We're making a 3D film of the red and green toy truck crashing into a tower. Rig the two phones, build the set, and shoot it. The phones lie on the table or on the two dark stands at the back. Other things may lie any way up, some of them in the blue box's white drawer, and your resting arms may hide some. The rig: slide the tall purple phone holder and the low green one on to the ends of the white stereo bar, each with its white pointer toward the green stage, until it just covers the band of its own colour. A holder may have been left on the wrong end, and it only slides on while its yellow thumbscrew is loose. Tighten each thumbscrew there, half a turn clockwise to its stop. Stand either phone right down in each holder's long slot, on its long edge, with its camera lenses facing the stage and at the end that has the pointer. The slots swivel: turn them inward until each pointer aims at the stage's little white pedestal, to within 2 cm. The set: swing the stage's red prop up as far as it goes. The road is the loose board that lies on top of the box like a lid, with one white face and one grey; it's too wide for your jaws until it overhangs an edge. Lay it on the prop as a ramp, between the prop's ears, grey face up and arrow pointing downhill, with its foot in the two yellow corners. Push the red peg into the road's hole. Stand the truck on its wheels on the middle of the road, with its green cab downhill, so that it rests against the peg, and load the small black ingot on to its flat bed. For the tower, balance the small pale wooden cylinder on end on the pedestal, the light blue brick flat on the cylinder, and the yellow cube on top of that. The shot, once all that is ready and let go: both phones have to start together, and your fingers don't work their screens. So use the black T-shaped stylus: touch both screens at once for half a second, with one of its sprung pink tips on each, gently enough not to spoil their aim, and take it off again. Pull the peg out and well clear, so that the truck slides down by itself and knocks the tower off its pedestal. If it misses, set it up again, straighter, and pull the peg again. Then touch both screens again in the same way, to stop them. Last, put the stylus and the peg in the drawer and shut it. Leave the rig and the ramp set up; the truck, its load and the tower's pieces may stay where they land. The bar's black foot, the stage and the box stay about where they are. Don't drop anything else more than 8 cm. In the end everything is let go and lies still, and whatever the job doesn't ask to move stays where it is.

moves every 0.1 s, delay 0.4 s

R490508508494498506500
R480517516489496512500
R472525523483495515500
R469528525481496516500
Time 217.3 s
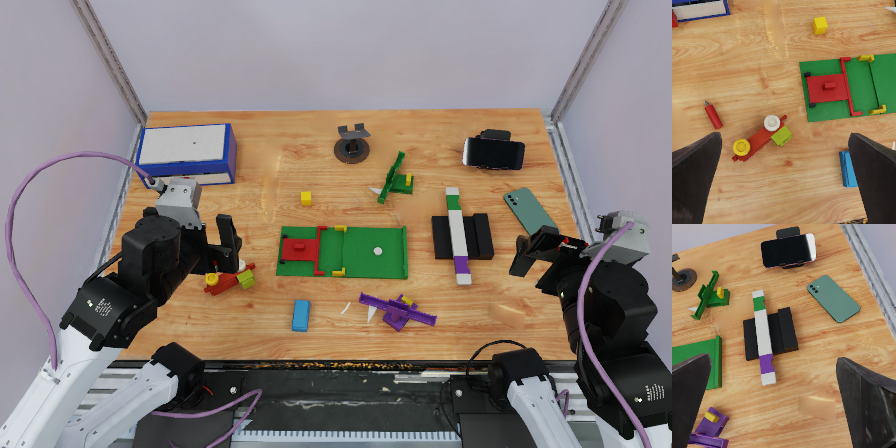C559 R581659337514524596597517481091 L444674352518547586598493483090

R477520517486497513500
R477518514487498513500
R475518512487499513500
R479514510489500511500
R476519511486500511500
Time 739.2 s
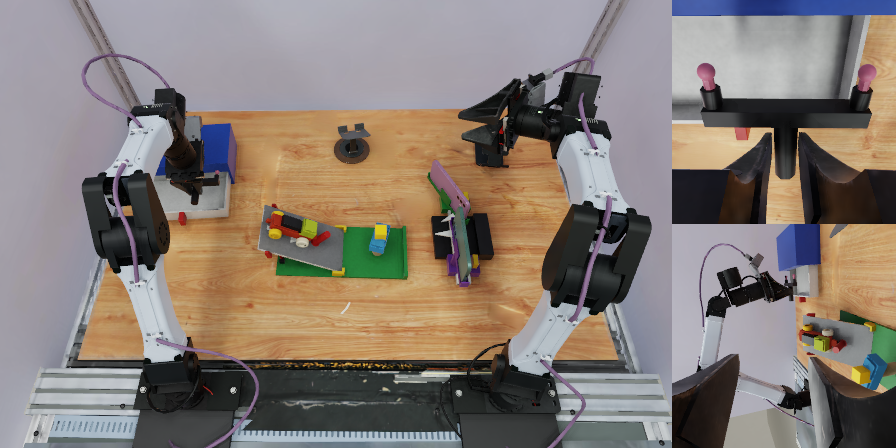C559 R559665408420527553528596494050 L416717407498597523600501505016

R474490493501491502494 L524482491502497485490
R472489492501490502495 L526480490502496484490
R462484490502487503500 L533469488504495480490
R458482489502485503500 L537457488507494478490
R461484490502486503500 L536454489508494479490
R459484490502486503500 L539452491509494477490
R459487490501486503500 L542453493508494476490
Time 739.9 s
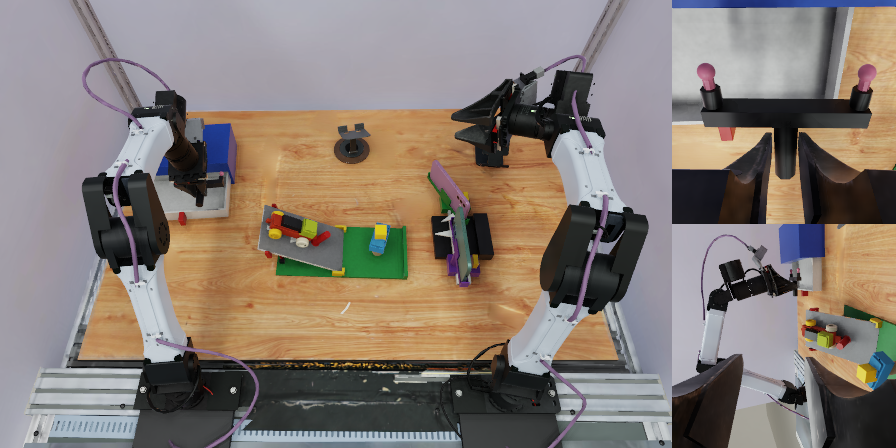C559 R552663406416526547528596497044 L421716405508597523599490507016

R465490492500488503500 L539461494507495478490
R469490493500489503500 L542460497508495476490
R475492494499491503500 L546458499509495475490
R481493496499493502500 L544460500509496477490
R487495498499495502500 L548456502511497476490
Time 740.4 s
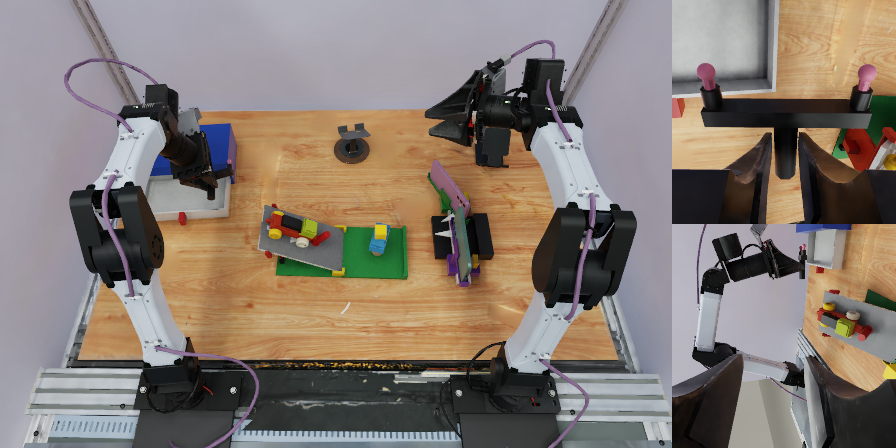C559 R538658403409523535526596506044 L430705403524592531595471513016

R492497498498497501500 L550454503512497475490
R495499499498498501500 L545458503511498477490
R495499499498498501500 L547454504512498476490
R495499499498498501500 L549451505512498474490
R495499499498498501500 L545455503511498476490
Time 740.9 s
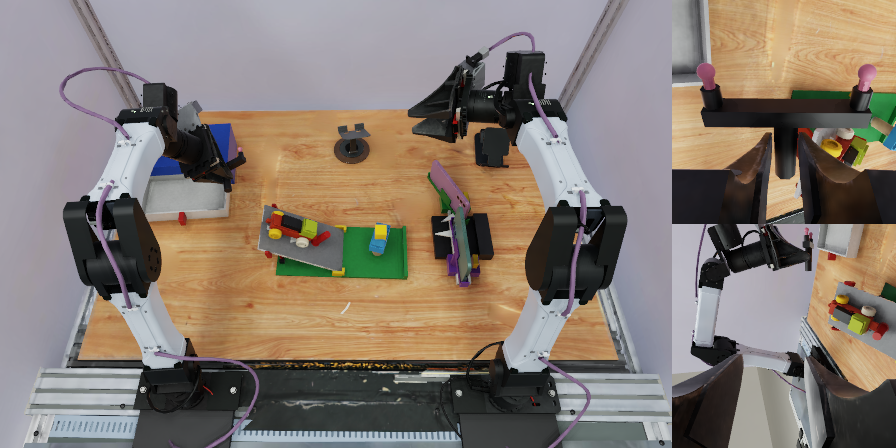C559 R533656401407521530525597508044 L442696403542581540584448517016

R495499499498498501500 L547451502512498475490
R496499499 L547448502513498474490
R498500499 L543451501512499476490
L545447501513499475490
L546445501513499474490
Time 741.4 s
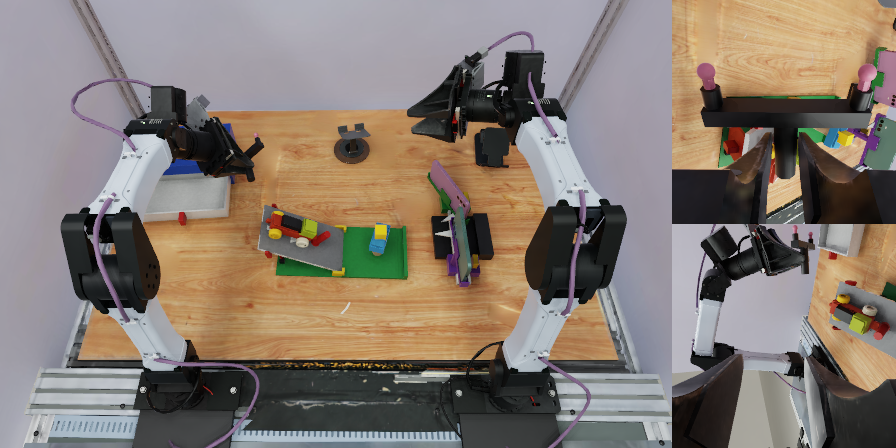C559 R532656402407521529524597508044 L454689404554569549572432516016

L541450499512500476490
L543446497513500475490
L543443496514500473490
L538447495513500476490
L540444494514500475490
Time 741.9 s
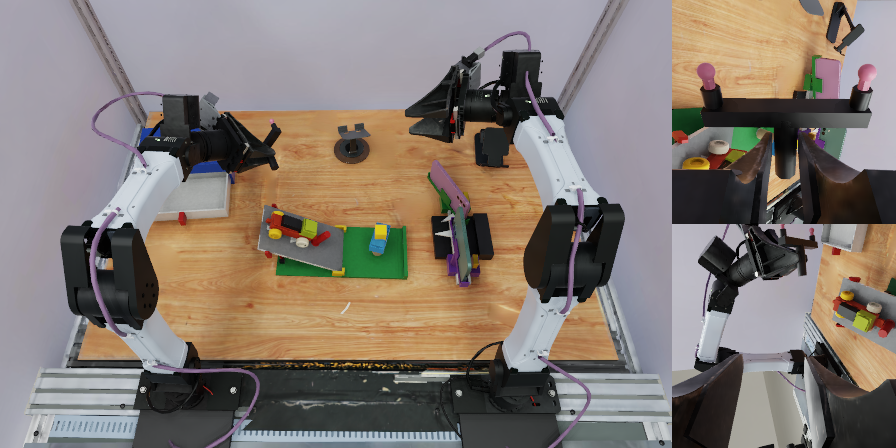C559 R532656401406521528524597507044 L468681405565549558551415514016

L540441495515498473490
L533447495513498477490
L535445496514497475490
L536443497514496473490
L529450497513496477490
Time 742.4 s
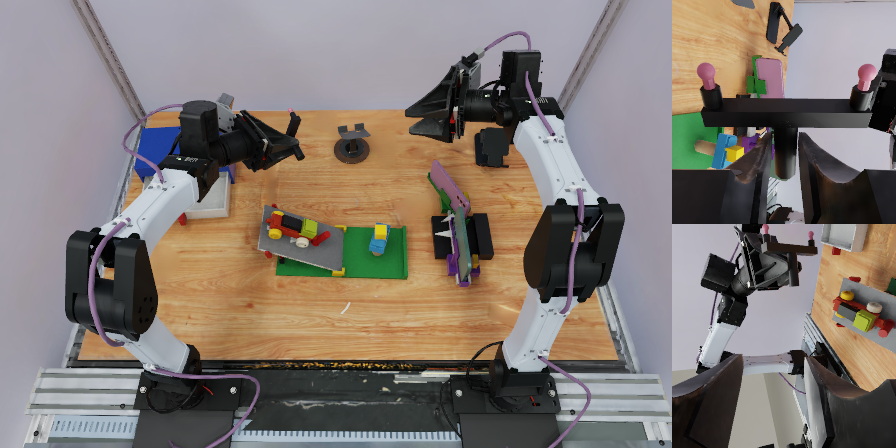C559 R532656401406521528524597507044 L482673404573528562529405508016

L533455498512497475490
L535460502511496474490
L528468503508497478490
L529476502506498480490
L525477502506498482490
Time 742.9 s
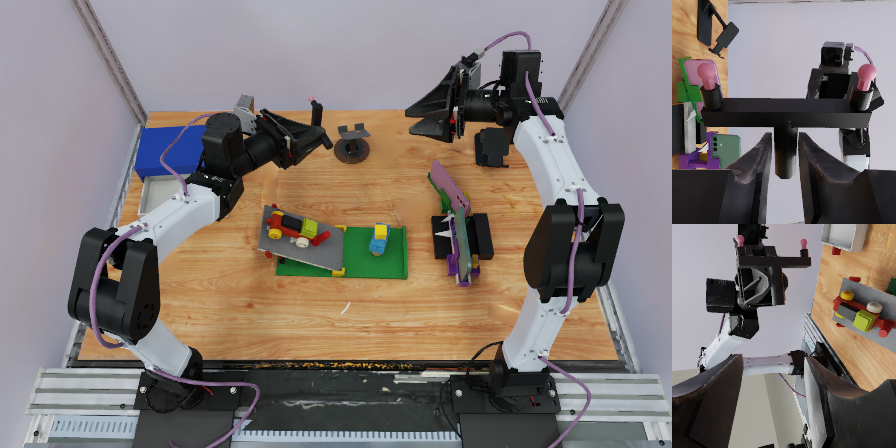C559 R532656401406521528524597507044 L493663403575507566509400500016

L525478503506498483490
L523479500505499485490
L519476500506500487490
L514470500507500488490
L513469500508500489490
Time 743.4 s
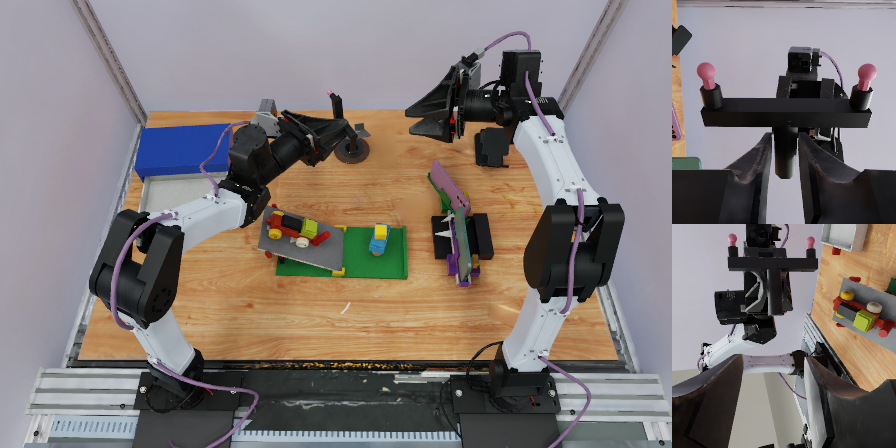C559 R532656401406521528524597507044 L506665406573493568491400499016

L513470499507500490490
L513470498507501491490
L513471498507501491490
L513471498507501492490
L512472498506501492490
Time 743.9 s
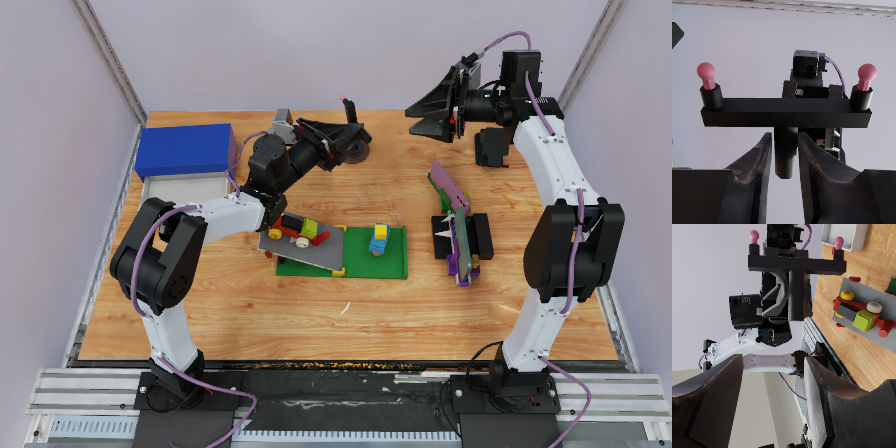C559 R532656401406521528524597507044 L510667407571490569486401500016

L510471496506502492490
L507470496506501492490
L505470496507501493490
L505470496507501493490
L506470495507502494490
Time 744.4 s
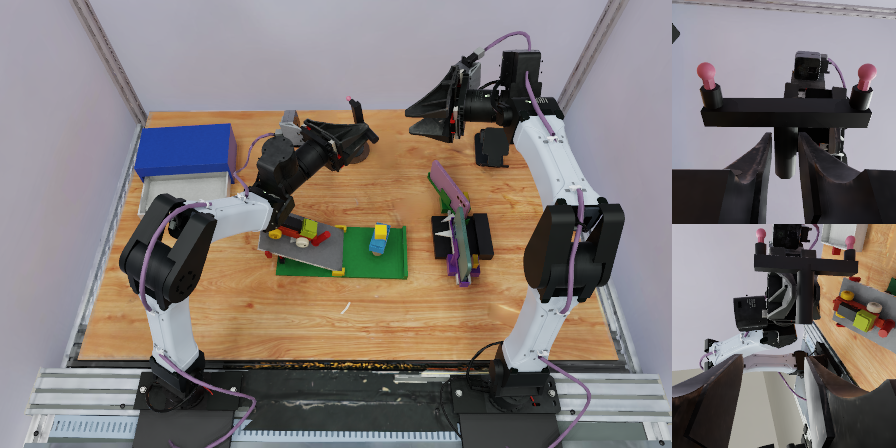C559 R532656401406521528523597507044 L513668408571489569485401501016

L506470495507502494490
L505474495506502494490
L503482496504501496490
L500492498
L499498500
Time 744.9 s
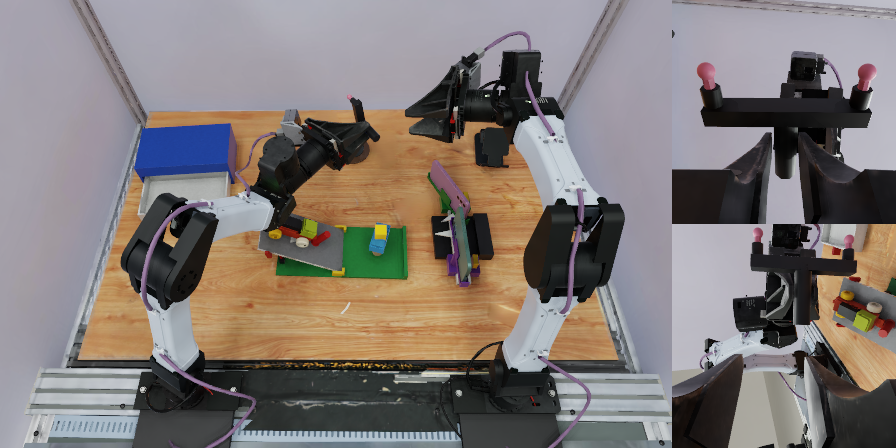C559 R532656401406521528523597507044 L514664408571485568481402497016

hold
hold
R495501503501499500500
R490503505
R485504506
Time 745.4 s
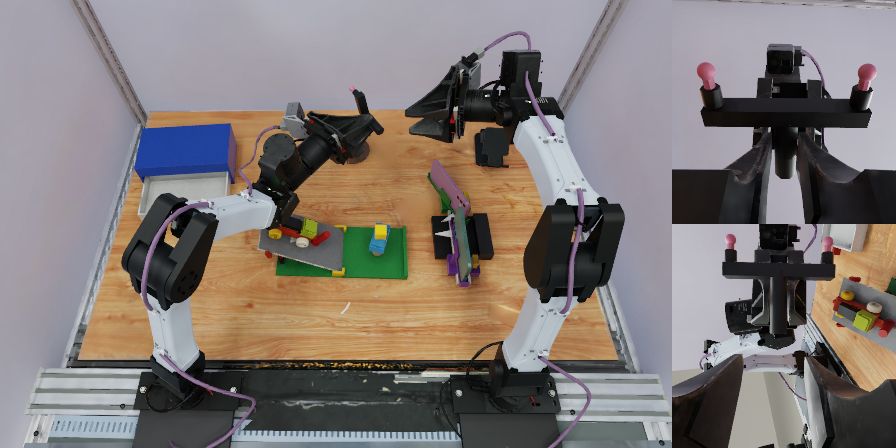C559 R532656401406521527523597507044 L515661407571481567479402495016

R480504505
R478502504
R479503503
R481507503500501500500
R483509503
R486508503
R487508503
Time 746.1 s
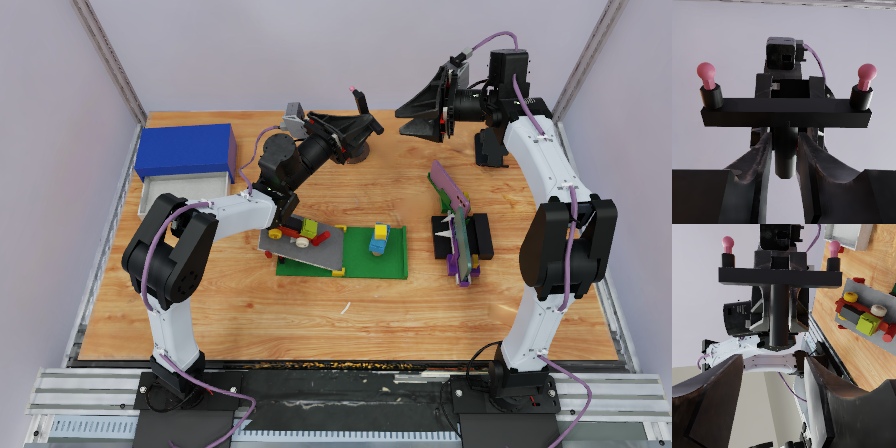C559 R525656402405520525523597509044 L515661407571481567479402495016

R488509502
R488509501
R491507501
R492506501
R493505501499502500500
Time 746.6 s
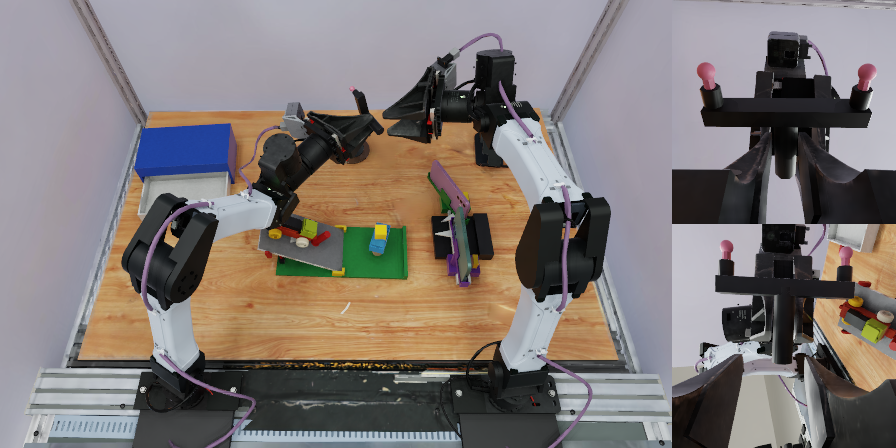C559 R520658402405520524522597509044 L515661407571481567479402495016

R494505500
R495504500
R496504500
R497503501
R497503500
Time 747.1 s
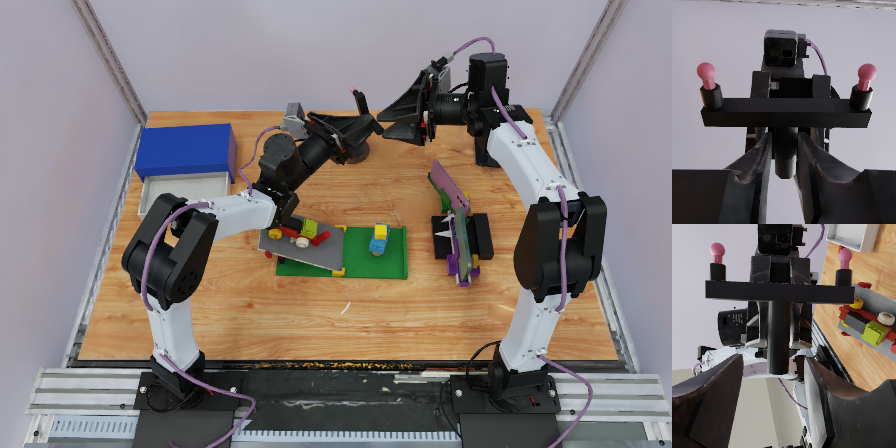C559 R519659401405520524522597508044 L515661407571481567479402495016

R497503500
R497503500
R498500500
R499497500
R500496499
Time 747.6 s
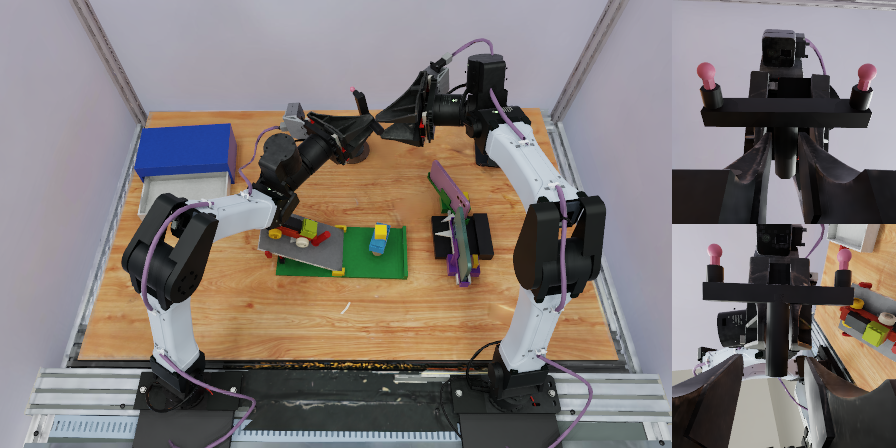C559 R518660402405520525522597507044 L515661407571481568479402495016

R500497499
R500497498
R500497498
R500497498
R500497498
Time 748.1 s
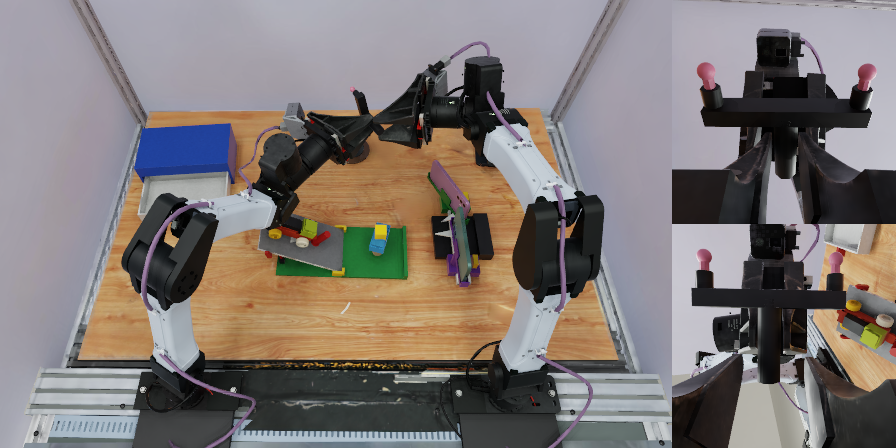C559 R518661402406520526523597506044 L515661407571481568479402495016

R500497498
R500497498
R500498498
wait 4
R500501500500499500460
R500501500500499500460
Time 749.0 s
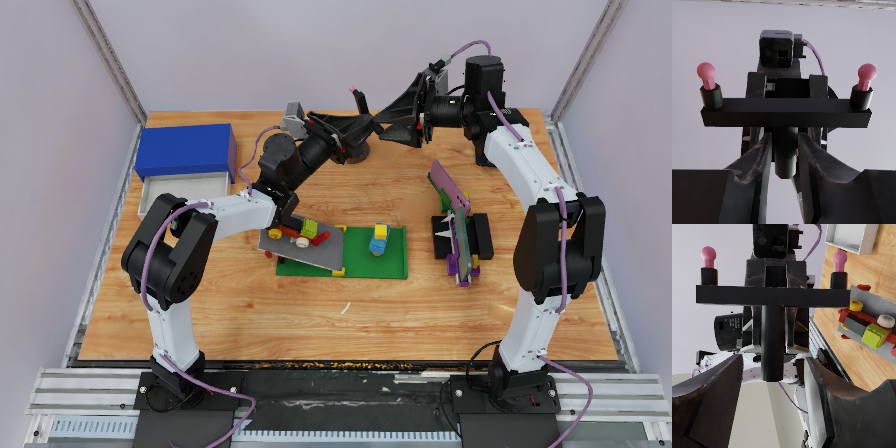C559 R518660402405520526523597507044 L515661407571481567479402495016

R500500500500499500470
R500500500500499500485
R500500500500499500485
R500500500500499500485
hold
hold
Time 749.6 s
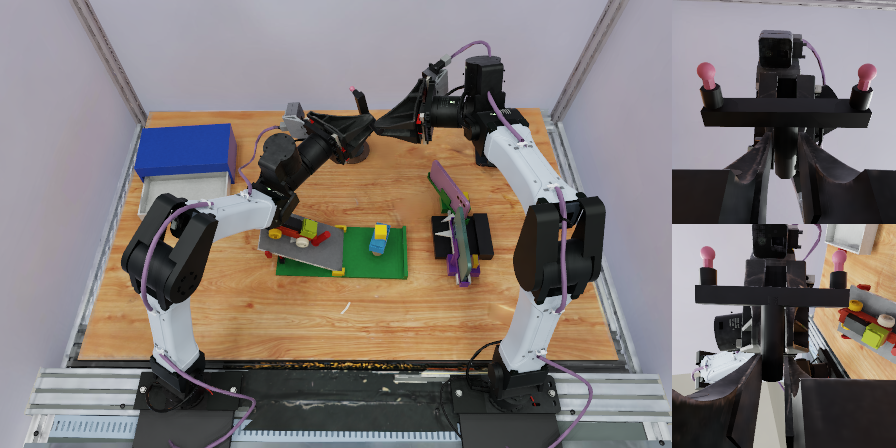C559 R518660402405520526523597507016 L515661407571481567479402495016

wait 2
L500500500500500500523
L501500500500500500523
L501500500500500500522
hold
R500501503
R500501503
R500502503
R500502503 L496499496501501499500
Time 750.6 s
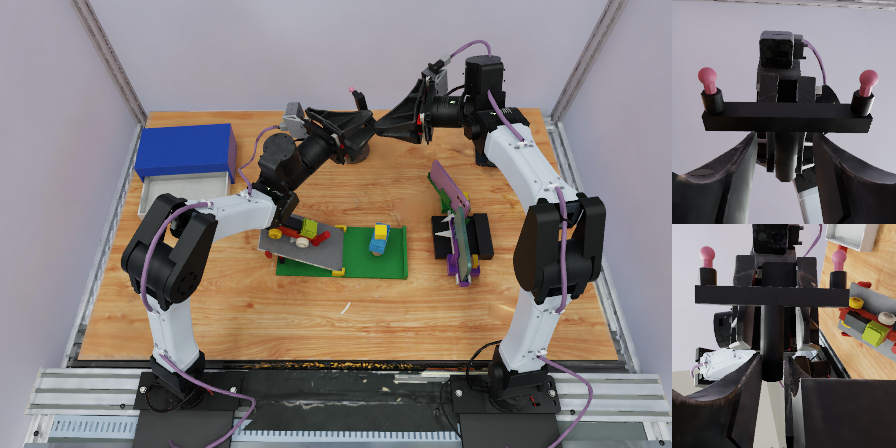C559 R518659401405520524522597508016 L515660407571481568479402495038

R500502502 L492499492502502499500
L484502486502503500500
L479508479502504501500
L474522475501506506500
L473530472501509509500
L483528477500509509500
L490530479502512512500
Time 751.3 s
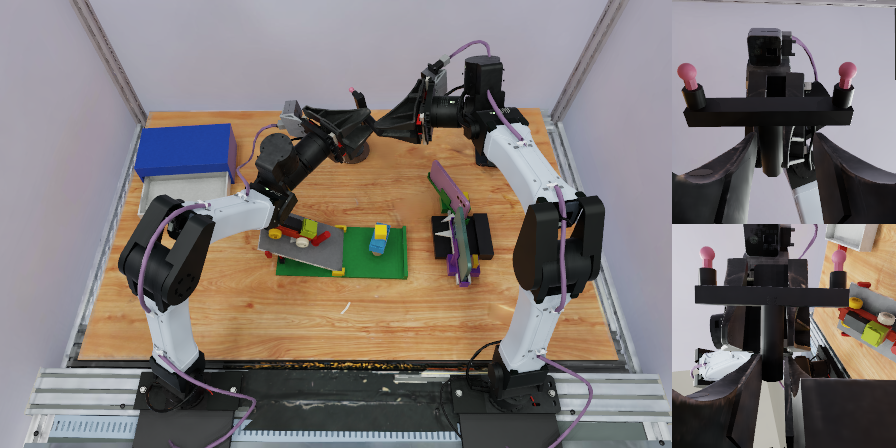C559 R517660401405520524522597507016 L511659405571479567478403493038

L496532480504515516500
L498538479505518520512
L499542479505520523512
R514506494501500495490 L500540481504519522508
R526511487502499491490 L501536481503518520500
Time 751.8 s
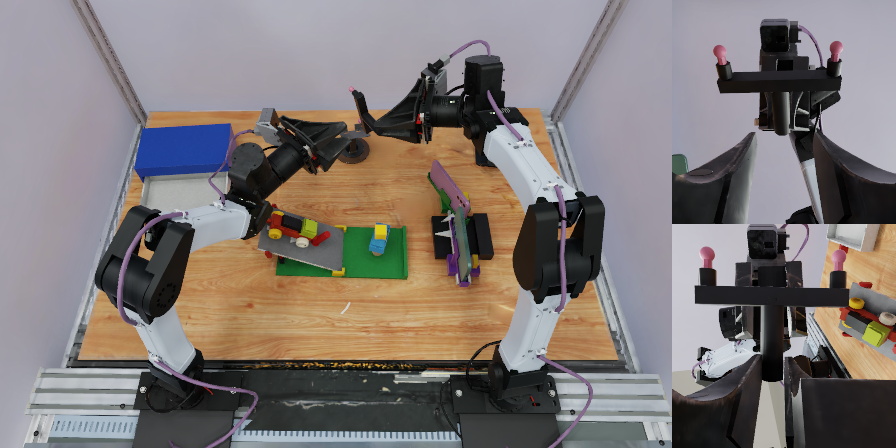C559 R517659401405520524522597507016 L502662400576482562486402489038

R538514480503498487490 L502529482503518518500
R532508482503499489490 L502522486502514513500
R536499480508498489490 L501521486502514513500
R537495479512498489490 L500523485502514514500
R541489479515498488490 L499524486502514515500
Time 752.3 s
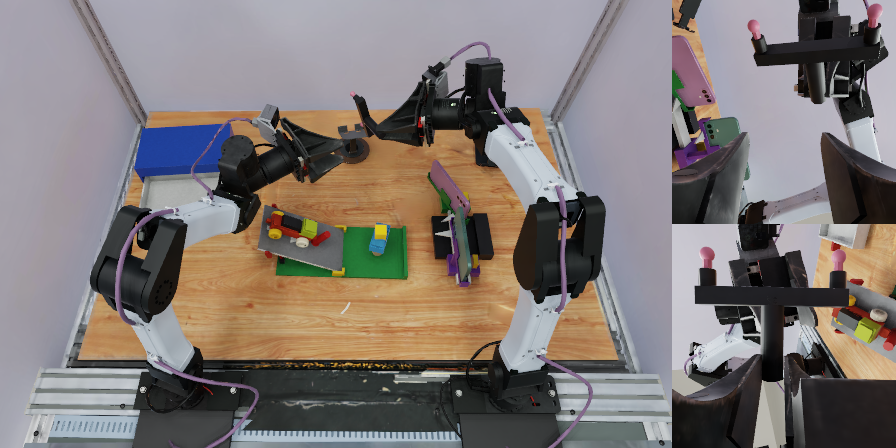C559 R521663400406525524528596508016 L500672397588497548506402483049

R547490480518498486490 L497525485503516516500
R548493479520497484490 L496527482503517518500
R537496479516496486490 L496526482501516515500
R536502476515495485490 L495527480501517516500
R537506475516493483490 L494529478501518517500
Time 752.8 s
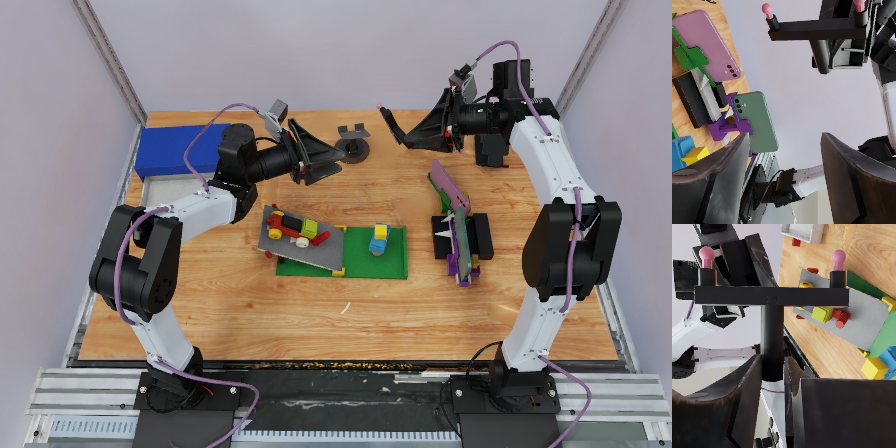C559 R536666398411535528540590518016 L501675394593507536517405474049

R531503477514494486490 L495525480500516515500
R533505477515492485490 L495526479501517515500
R534508475515491483490 L494530478500518517500
R527505477512491486490 L494529480498516514500
R530507476512490485490 L494531480498517515500
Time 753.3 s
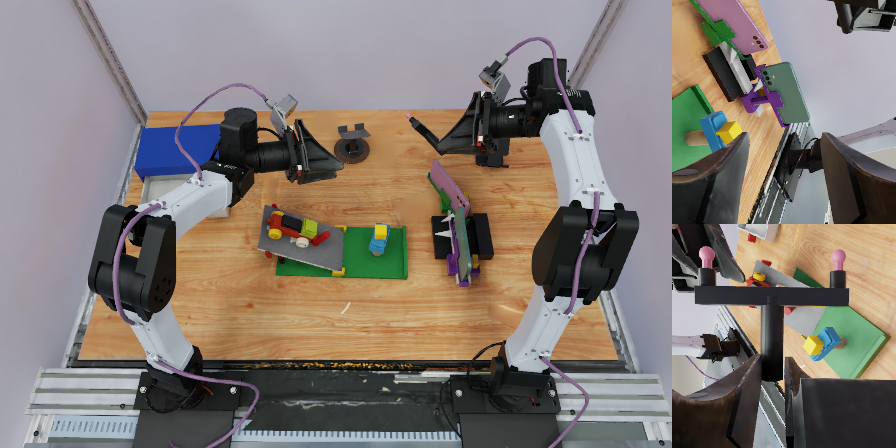C559 R552670395417545533556575536016 L499678391595523523530414460049

R531509475513488484490 L493535478498517516500
R525507477510489487490 L495533480496515514500
R529511477510487487490 L494530480498516514500
R531514476510485486490 L495530480499517516500
R525511478508486489490 L497529482498515514500
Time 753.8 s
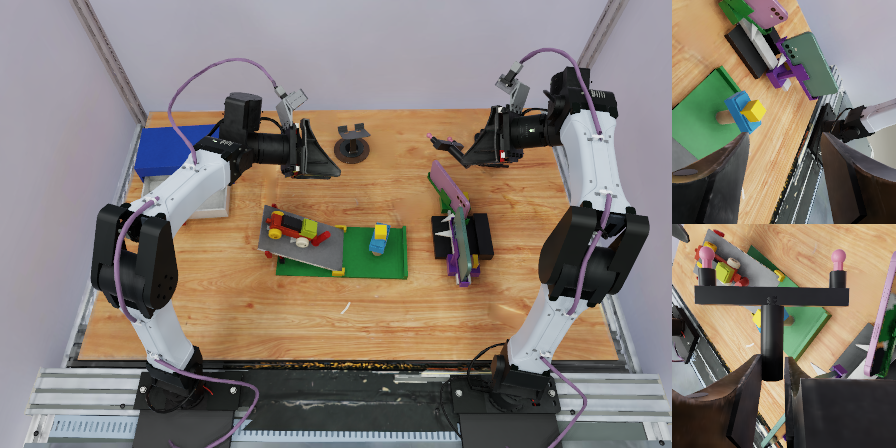C559 R562676391423554533563559550016 L497680390592536514538424447049

R529516479508485489490 L498530481498515516500
R529520480507483489490 L497533478498516518500
R524519482505485491490 L498529481497514515500
R526524483505484491490 L497530481498515516500
R526527483506482491490 L495531481499515518500
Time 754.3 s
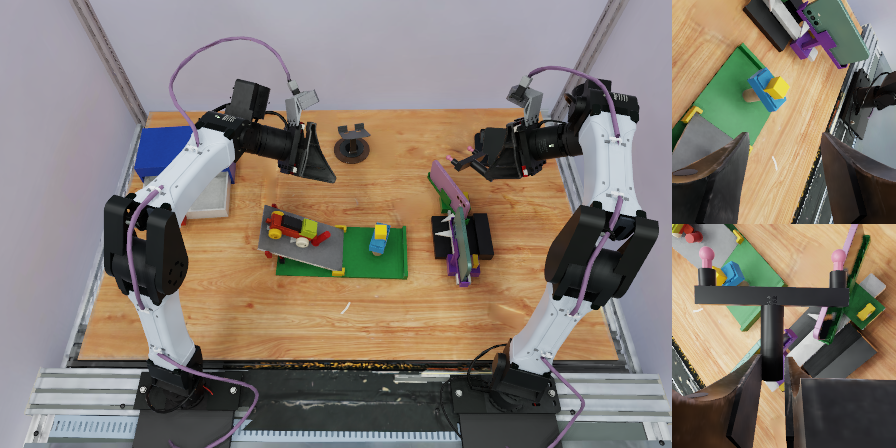C559 R575682387429563532563537568016 L495682388586550504540437433049

R520524483504484494490 L497528483498513516500
R518532481503483495490 L497529482498514517500
R515539480502482496490 L496530481498514518500
R510535480501484497490 L496528483497512516500
R506538479500485499490 L496529482498513517500
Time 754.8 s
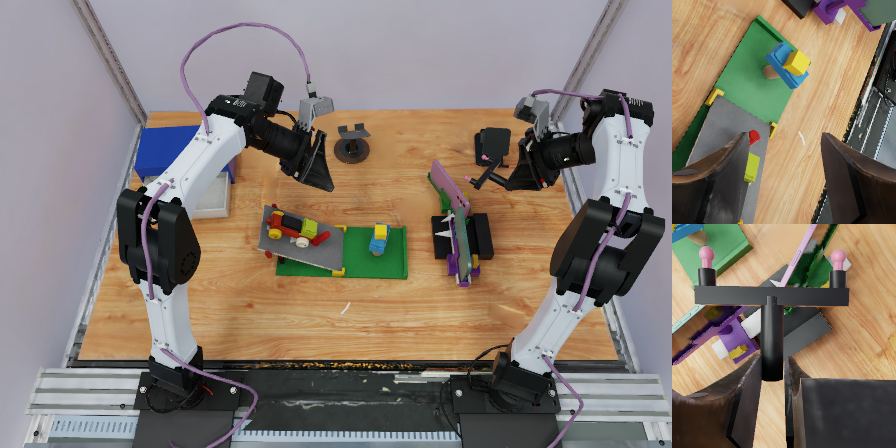C559 R585689386434569529556519581016 L495685387578563499539451422049

R501540478499486501490 L495529482499514518500
R498534479498488502490 L496527484498512516500
R495531479496491503490 L496528483499514518500
R493526479495492504490 L495530483500515520500
R492518481495495504490 L495530483501516523500
